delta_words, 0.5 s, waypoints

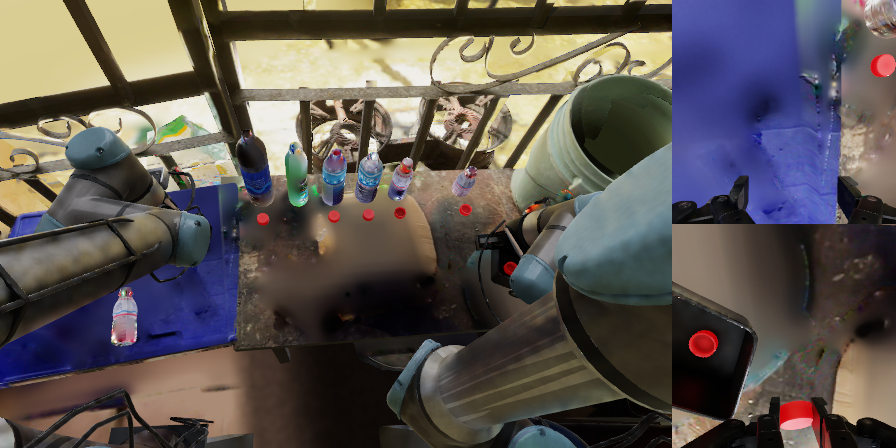R 378 758 349, -13 95 28, -99 -10 -12, 29. L -277 759 326, 18 98 -9, 98 -17 12, 75. Camera 867, 5 89 46, 100 -5 0

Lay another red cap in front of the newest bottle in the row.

R left 203 up 3 away 38 tipaway 8 ccw 2 tipright 2 close 29 L left 154 down 17 near 112 tipnear 53 ccw 1 close 1
